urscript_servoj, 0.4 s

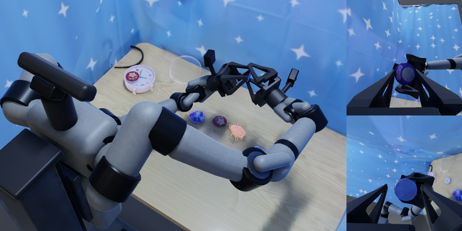R joints -38 50 -26 -68 100 66 -59, 523 -203 287, 32 94 12, 20 6 -98, 78. L joints -1 -23 -16 -69 19 -19 -68, 523 -192 280, 16 -76 62, -99 -13 10, 49. Camera -330 -496 1177, 52 35 -78, 56 -83 0
servoj([-0.6662, 0.8732, -0.4510, -1.1896, 1.7487, 1.1469, -1.0325]) # right
rq_move(33) # right
servoj([-0.0233, -0.4088, -0.2739, -1.1983, 0.3348, -0.3273, -1.1927]) # left
rq_move(117) # left

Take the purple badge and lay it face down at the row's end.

servoj([-0.6591, 0.8784, -0.4558, -1.1982, 1.7652, 1.1328, -1.0191]) # right
rq_move(148) # right
rq_move(240) # left
